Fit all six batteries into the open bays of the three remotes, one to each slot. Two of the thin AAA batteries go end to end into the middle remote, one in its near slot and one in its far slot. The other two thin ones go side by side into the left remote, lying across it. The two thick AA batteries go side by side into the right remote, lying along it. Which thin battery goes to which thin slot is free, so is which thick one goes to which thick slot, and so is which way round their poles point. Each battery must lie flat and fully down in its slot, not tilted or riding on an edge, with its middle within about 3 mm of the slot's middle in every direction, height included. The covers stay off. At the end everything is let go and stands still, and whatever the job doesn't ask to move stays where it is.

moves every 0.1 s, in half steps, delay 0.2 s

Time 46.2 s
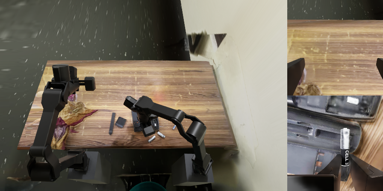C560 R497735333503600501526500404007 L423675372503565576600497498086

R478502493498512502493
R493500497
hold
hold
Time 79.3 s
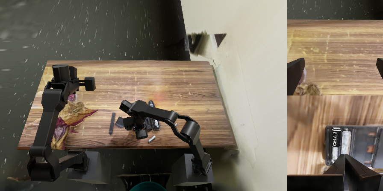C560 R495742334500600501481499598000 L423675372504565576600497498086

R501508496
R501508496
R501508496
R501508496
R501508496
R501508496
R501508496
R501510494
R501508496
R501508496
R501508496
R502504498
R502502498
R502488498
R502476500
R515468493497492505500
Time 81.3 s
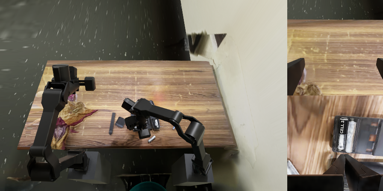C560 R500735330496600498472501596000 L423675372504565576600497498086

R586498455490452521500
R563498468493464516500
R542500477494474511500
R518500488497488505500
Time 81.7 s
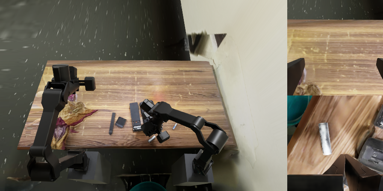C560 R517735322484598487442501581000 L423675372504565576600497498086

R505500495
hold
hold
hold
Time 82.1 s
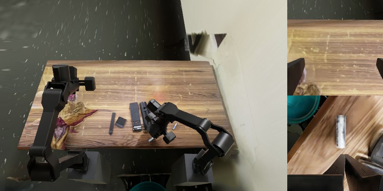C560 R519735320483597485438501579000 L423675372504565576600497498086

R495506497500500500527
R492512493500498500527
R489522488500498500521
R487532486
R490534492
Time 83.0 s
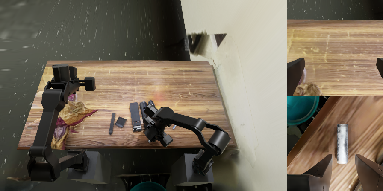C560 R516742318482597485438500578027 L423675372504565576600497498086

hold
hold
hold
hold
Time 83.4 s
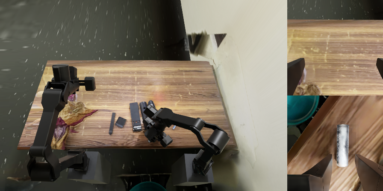C560 R516743318482597485438500578027 L423675372504565576600497498086

R502500500500500500473
R500500502500500500473
R500500500500500500488
R500500500500500500490
R500500500500500500490
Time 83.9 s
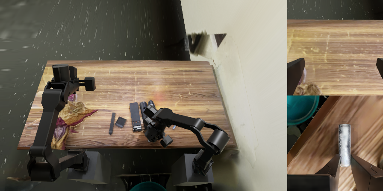C560 R516743318483597485438501578011 L423675372504565576600497498086

R500500500500500500490
R500492500
R500484500
R501464504502496500490
R499446506502492500490
R500452527505466495490
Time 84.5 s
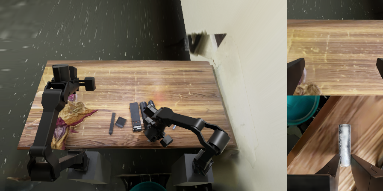C560 R516740318483597485438501578011 L423675372504565576600497498086

R502464547510444492490
R500484567516418488490
R501498580520406489490
R501504582523404491490
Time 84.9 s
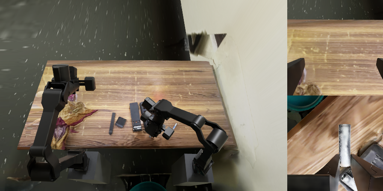C560 R517733327493599487415501552010 L423675372504565576600497498086

R501502580521406495490
R500502557516432497490
R498500539510454500490
R499502516504480499490
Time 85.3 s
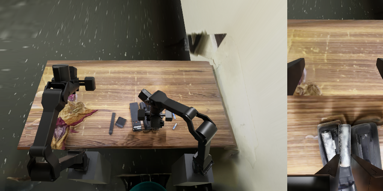C560 R517734342501600498401501490010 L423675372504565576600497498086

R499500504502494500490
hold
hold
hold
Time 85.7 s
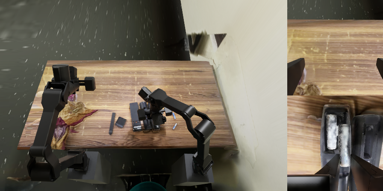C560 R517734344502600499402501483010 L423675372504565576600497498086

hold
R500508502
R500516502500498500490
R500524500
R500526500
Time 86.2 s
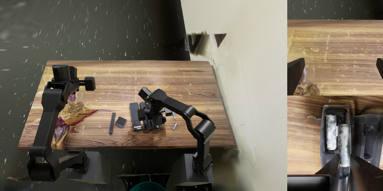C560 R517735344501600499402501483010 L423675372504565576600497498086

R500520498
R500512498
R500504500
hold
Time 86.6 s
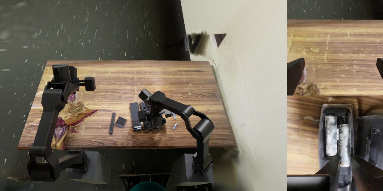C560 R517739343501600499402501482010 L423675372504565576600497498086

hold
hold
R500500500500500500514
R500498500500500500511
R500486500500500502510
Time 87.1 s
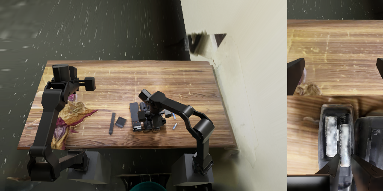C560 R517739344501600499402501482011 L423675372504565576600497498086

R500474500
R500480500
R500492500
R500500498
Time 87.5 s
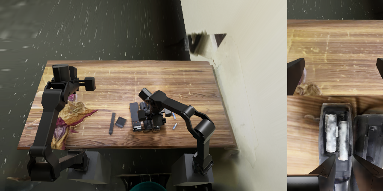C560 R517736344501600500402501482019 L423675372504565576600497498086

hold
R498502500500500500481
R496506499500500498481
R498514498500500500493
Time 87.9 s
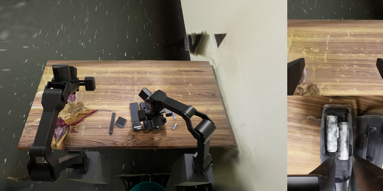C560 R517736344501600500402501482007 L423675372504565576600497498086

R502518498
R503520495
R503522495
R505518493
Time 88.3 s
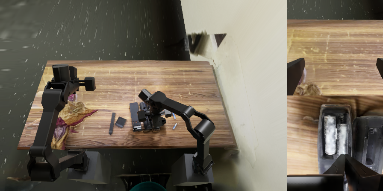C560 R517738344500600501402500482000 L423675372504565576600497498086

R507514492
R506514490
R507514484
R508512482
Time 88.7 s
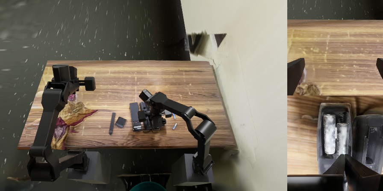C560 R517738344499600502402499482000 L423675372504565576600497498086

R508514480495500497500
R506512480495500497500
R507512478495500497500
R506514482495500497500
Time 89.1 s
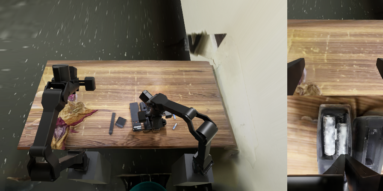C560 R517738343498600504402499482000 L423675372504565576600497498086

R506512489495500497500
R504512491495500497500
R506512490495500497500
R501502496
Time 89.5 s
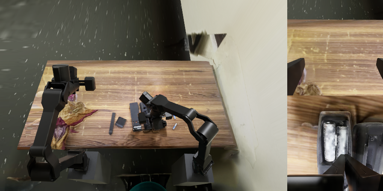C560 R518741340500600501402500482000 L423675372504565576600497498086

R501504496
hold
hold
R502502498
R502502498
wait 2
R500498500
R500494500
R506482501498504498500
R511468504498508498500
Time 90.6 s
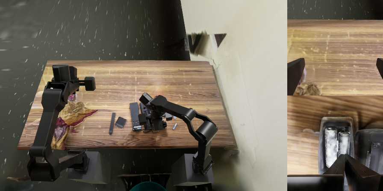C560 R518741340500600501402500482000 L423675372504565576600497498086

R540468506492526500500
R564474504488544501500
R591486503480562502500
R603492502479570505500
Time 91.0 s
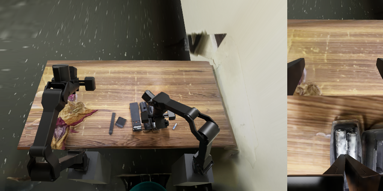C560 R526736340502600493400502499000 L423675372504565576600497498086

R605496502479572509500
R598496501481568508500
R570494503488550509500
R549496502493534506500
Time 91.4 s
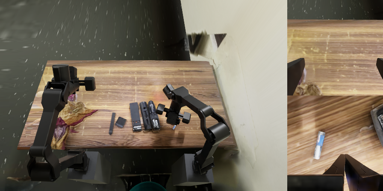C560 R543735340493598482409501541000 L423675372504565576600497498086

R521496504498514502500
R507496503
R498496502
hold
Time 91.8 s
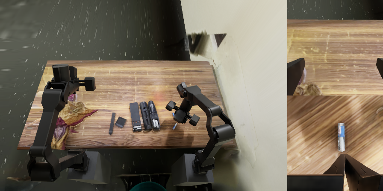C560 R552735339486597479419501558000 L423675372504565576600497498086

R501498504
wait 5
R499508496500500500523
R496514493500498500523
R495526489500498500519
R493534487500496500500
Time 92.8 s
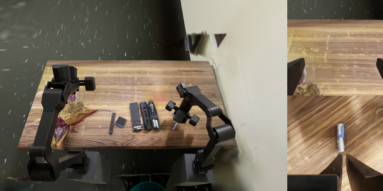C560 R551735339486597479418501558025 L423675372504565576600497498086

R496536491
R497534495
R500522498
R500514498
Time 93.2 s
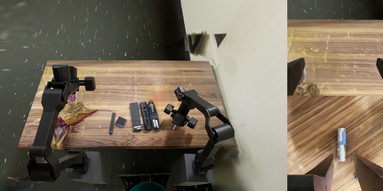C560 R550742337486597479417500556024 L423675372504565576600497498086

R500506500
R500504498
hold
hold
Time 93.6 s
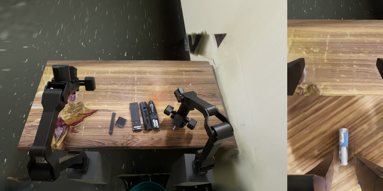C560 R550743337486597479417500556024 L423675372504565576600497498086

R500502500500500500476
R500502500500500500476
R500502498500500500491
R500500498500500500493
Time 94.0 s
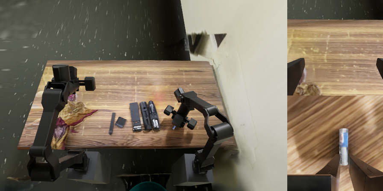C560 R550743337486597479417500556007 L423675372504565576600497498086

R500500498498500500493
R500500500498500500493
R500492500
R500484500
R495464503502498500493
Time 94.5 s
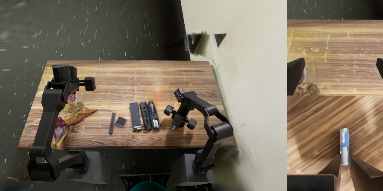C560 R550743337486597479417501556007 L423675372504565576600497498086

R492446502502496500493
R464448506506482499493
R438462507509472496493
R408482510513458493493
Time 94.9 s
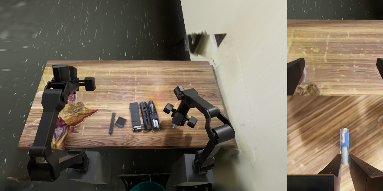C560 R548735337488597479415501553007 L423675372504565576600497498086

R393494515517452492493
R385500515519448494493
R385500515520448496493
R393502515516450499493
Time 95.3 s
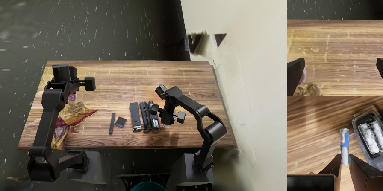C560 R527733340498599487403501523007 L423675372504565576600497498086

R397500514516452499493
R425500512512464499493
R448498507508476500493
R479500505504490501493
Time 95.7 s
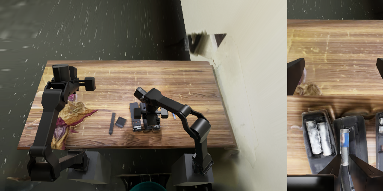C560 R508734342501600498400501490007 L423675372504565576600497498086

R490498502
hold
hold
hold
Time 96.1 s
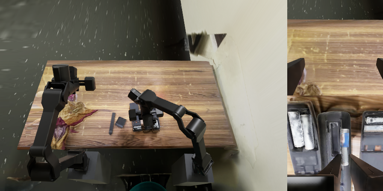C560 R505734343501600499401501486007 L423675372504565576600497498086

R507504505500494500493
R512510510500488500493
R512518510500488500493
R507522505500490500493
R504518501
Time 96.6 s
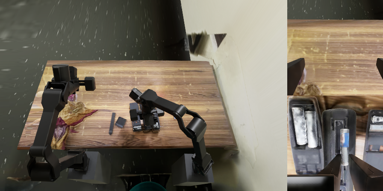C560 R507736344501600499402501480007 L423675372504565576600497498086

R502514498
R502506498
hold
hold
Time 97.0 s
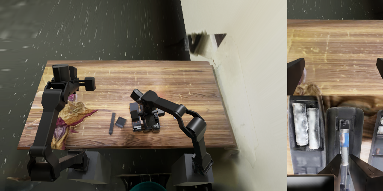C560 R507739344501600499402501479007 L423675372504565576600497498086

hold
R500500500500500500514
R500498500502500500511
R500488498500500500510
R500478500500502500495
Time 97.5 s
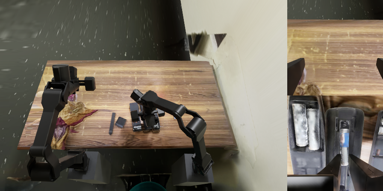C560 R507739344501600499402501479015 L423675372504565576600497498086

R500482500
R500494502
hold
hold
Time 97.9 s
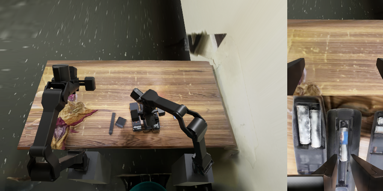C560 R507736344501600499402501479015 L423675372504565576600497498086

hold
R498504500500500500484
R500508498500502500484
R502514498
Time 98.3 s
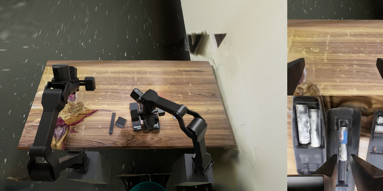C560 R507736344501600500402501479004 L423675372504565576600497498086

R503518497
R503516497
R505518495
R505516493
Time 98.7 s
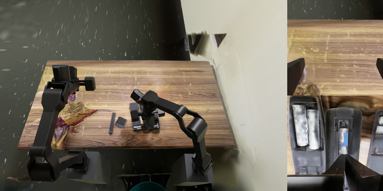C560 R507738344500600501402500480000 L423675372504565576600497498086

R506514490
R508512488
R509512484
R508512482495500497500
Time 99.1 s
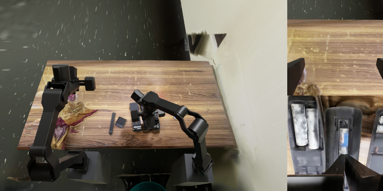C560 R507738344499600503402499480000 L423675372504565576600497498086

R506512482495500497500
R505512487
R506514490495500497500
R506512490
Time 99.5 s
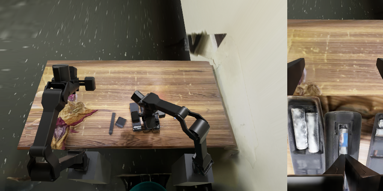C560 R507738343498600503402499480000 L423675372504565576600497498086

R506512490
R506512490
R505510493
R505512493
R505510493
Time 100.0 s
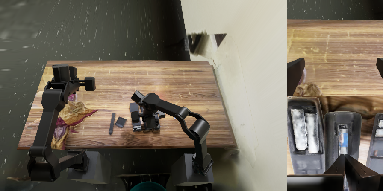C560 R507738343498600503402499480000 L423675372504565576600497498086

R505508493
R502502498
hold
R500496500
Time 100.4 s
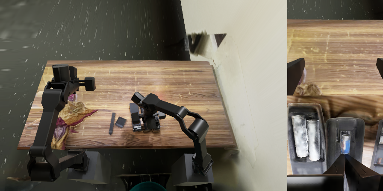C560 R508740341500600500402500480000 L423675372504565576600497498086

R500492500
R512480508498498498500
R522468516498498498500
R555470529489500498500
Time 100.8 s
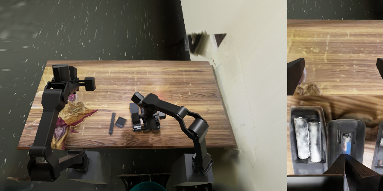C560 R509739341502600499402501480000 L423675372504565576600497498086

R583480535483498498500
R606490546479498496500
R613494549478498494500
R611496548478498494500
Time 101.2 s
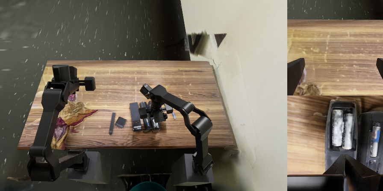C560 R524735348503599488402501479000 L423675372504565576600497498086

R608496546480498494500
R579496534487498497500
R552498523491498498500
R523498511
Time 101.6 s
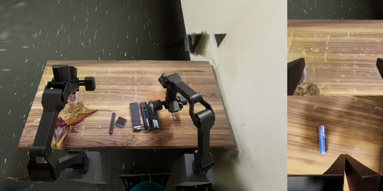C560 R545734356507596474402501478000 L423675372504565576600497498086

R507498505
hold
hold
hold
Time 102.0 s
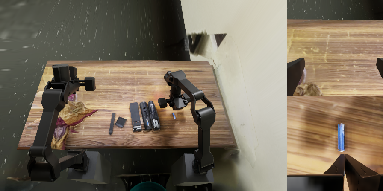C560 R548735358507596472403500477000 L423675372504565576600497498086

hold
R502506498500500500523
R503514493500498500523
R504526489500498500519
R503532487
R504532491
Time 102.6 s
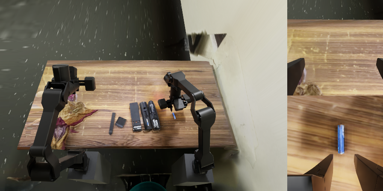C560 R548737356507596472403500477025 L423675372504565576600497498086

R501530496
R500520500
R500514500
R500506500
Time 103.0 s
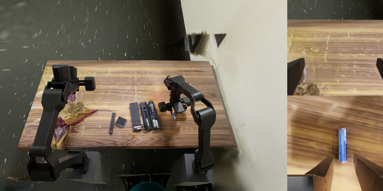C560 R548743355507596472403500477024 L423675372504565576600497498086

hold
hold
hold
R500500500500498500476
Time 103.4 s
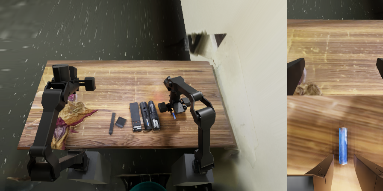C560 R548743355507596472403500477024 L423675372504565576600497498086

R500500500500498500476
R500500500500500500490
R500500500500500500493
R500500500500500500493
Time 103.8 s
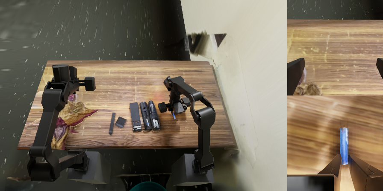C560 R548743355507596472403500476007 L423675372504565576600497498086

R500500500500500500493
R500492500
R500484500
R496466501
R494448499
R466450501507500503493
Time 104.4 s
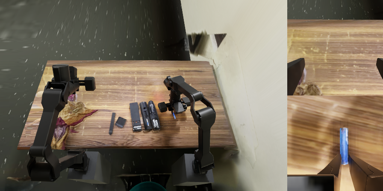C560 R548741355507596472403500476007 L423675372504565576600497498086

R441462503513502503493
R413482503515502505493
R397496504517504504493
R389502506520504506493
